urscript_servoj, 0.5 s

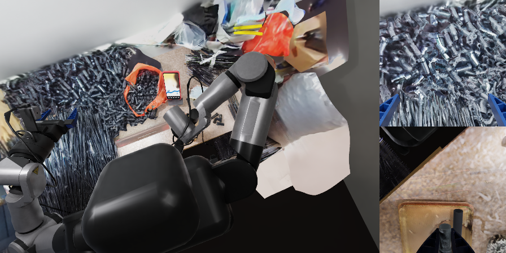R joints -96 -60 96 -144 105 -70 57, 202 -130 57, 1 0 -100, 63 77 1, 12. L joints -2 61 24 -132 -116 -70 -101, 436 310 232, 77 -24 -59, -29 -96 0, 102. Camera 102 -119 875, 15 -5 -99, -35 -94 -1
servoj([-1.6768, -1.0426, 1.6671, -2.5069, 1.8296, -1.2217, 1.0004]) # right
rq_move(225) # right
servoj([-0.0347, 1.0669, 0.4270, -2.3101, -2.0305, -1.2245, -1.7702]) # left
rq_move(0) # left

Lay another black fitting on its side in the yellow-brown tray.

servoj([-1.6029, -0.9937, 1.7284, -2.4694, 1.9539, -1.2034, 1.0239]) # right
rq_move(255) # right
